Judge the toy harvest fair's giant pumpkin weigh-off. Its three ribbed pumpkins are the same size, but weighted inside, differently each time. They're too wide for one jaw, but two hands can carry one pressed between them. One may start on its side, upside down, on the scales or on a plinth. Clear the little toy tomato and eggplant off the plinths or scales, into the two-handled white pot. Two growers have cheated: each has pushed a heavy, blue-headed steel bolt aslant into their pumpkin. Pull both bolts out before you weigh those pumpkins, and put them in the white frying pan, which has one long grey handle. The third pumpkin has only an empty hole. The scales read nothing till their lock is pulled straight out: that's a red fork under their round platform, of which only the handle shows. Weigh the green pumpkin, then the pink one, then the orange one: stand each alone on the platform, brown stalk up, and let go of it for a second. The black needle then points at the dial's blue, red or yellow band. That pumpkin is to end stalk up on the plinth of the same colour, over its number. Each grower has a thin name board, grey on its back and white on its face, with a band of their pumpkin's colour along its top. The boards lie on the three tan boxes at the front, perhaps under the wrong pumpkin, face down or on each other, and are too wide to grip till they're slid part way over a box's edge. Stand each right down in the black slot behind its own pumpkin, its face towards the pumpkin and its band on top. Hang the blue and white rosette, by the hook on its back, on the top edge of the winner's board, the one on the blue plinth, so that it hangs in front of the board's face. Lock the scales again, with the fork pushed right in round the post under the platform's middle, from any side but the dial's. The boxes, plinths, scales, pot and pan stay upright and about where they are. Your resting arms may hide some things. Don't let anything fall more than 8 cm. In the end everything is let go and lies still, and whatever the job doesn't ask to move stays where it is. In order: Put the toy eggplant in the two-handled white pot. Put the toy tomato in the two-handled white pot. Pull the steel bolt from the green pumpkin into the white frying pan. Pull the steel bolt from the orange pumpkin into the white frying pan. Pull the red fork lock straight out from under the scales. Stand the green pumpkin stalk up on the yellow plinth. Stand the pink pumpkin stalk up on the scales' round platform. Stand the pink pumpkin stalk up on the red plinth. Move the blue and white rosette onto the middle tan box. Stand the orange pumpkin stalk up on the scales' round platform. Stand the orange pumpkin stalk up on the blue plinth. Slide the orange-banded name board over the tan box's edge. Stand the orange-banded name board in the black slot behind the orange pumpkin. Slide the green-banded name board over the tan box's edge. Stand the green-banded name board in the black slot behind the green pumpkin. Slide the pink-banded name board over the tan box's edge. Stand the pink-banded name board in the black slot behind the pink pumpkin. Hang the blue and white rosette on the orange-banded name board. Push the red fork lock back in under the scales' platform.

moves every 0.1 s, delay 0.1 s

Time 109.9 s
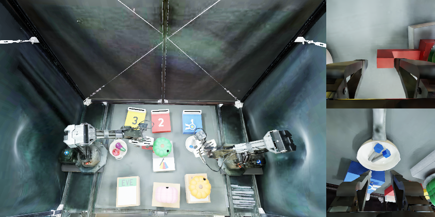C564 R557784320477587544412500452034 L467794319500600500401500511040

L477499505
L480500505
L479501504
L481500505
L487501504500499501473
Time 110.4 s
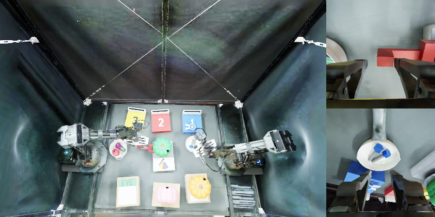C564 R557784320477587544412500452034 L459793320500600500401500511041

L490502503500499501473
L493502502500499501484
L492502502500499502488
L492502502500499502488
L492501502500499502488
L489501503
L485500503
L483500503
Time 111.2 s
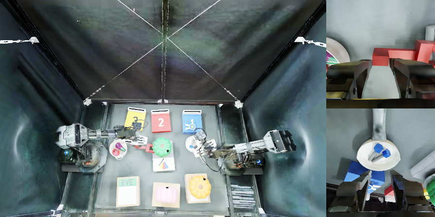C564 R557784320477587544412500452034 L458793320501600500401501511026

L484500503
L485500503
L485500503
L487500503
L490500503
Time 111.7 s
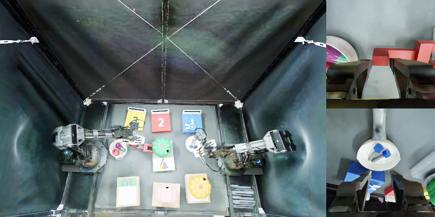C564 R557784320477587544412500452034 L454793321500600500401500511026

L492500502
L494501502
L495501503
L495501502
L494501503
L494501502
L495501502
L494501502
L495501502
L494501502
L495501502
L495501502
L495501502
L494501502
L494501502
L495501502
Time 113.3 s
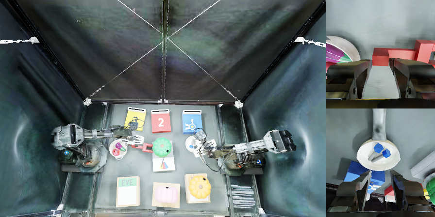C564 R557784320477587544412500452034 L453793321500600500401500511026

L496500501
L496500501
L498501501
L498501501
L498501501
L498501501
L498501501
L498501501
L495494503
L493487506
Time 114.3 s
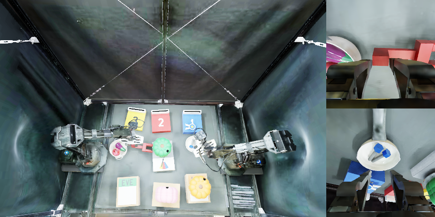C564 R557784320477587544412500452034 L452793321499600500401499511026

L489486515
L488488522
L487497530
L486505533
L489507524
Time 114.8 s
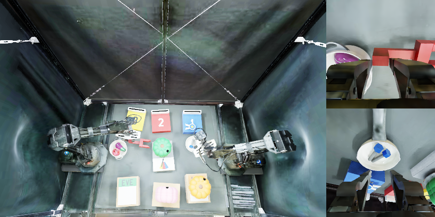C564 R557784320477587544412500452034 L447789329499600500401499511026

L491513518
L493516513
L493517513
L495512509
L496512505
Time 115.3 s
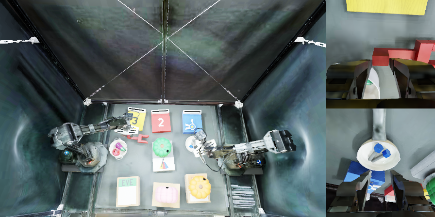C564 R557784320477587544412500452034 L443794337500600500401499510026

L497512503
L497512503
L498511502
L498509501
L499509501
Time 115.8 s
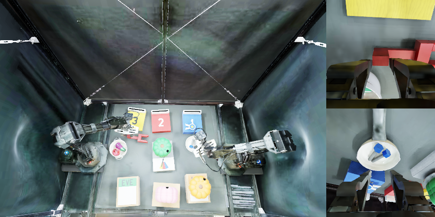C564 R557784320477587544412500452034 L443798339500600500401500510026

L498510500
L498509500
L498506500
L498503500
L498503500
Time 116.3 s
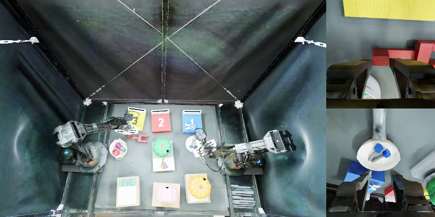C564 R557784320477587544412500452034 L443800339500600500401500510026

L499502500
L499503500
L498502499
L499502500
L499502500
L499502500
L499502500
L499502500
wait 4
R489501500504491500505 L499500499500500500515
R477501499507481499505 L499500499500500500515
